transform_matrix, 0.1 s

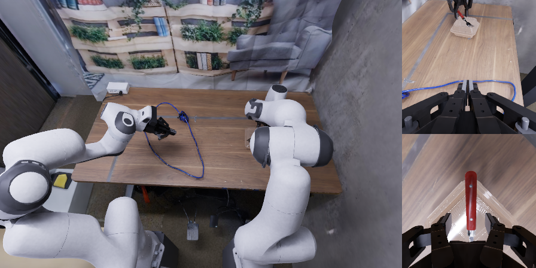R 618 -348 92, 0 0 -100, -78 -62 0, 50. L 488 148 236, 13 -76 -64, -99 -17 0, 1. Camera -92 -20 1096, 55 2 -83, 4 -100 -1
right matrix: 0.624 -0.782 -0.001 0.618 -0.782 -0.624 -0.003 -0.348 0.002 0.003 -1.000 0.092; gripper: 0.050
left matrix: 0.110 -0.985 0.131 0.488 -0.631 -0.171 -0.757 0.148 0.768 0.001 -0.640 0.236; gripper: 0.001

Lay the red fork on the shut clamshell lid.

right matrix: 0.628 -0.779 0.000 0.616 -0.779 -0.628 0.001 -0.348 -0.001 0.000 -1.000 0.116
left matrix: 0.109 -0.985 0.131 0.488 -0.632 -0.171 -0.756 0.148 0.767 0.000 -0.641 0.236; gripper: 0.000
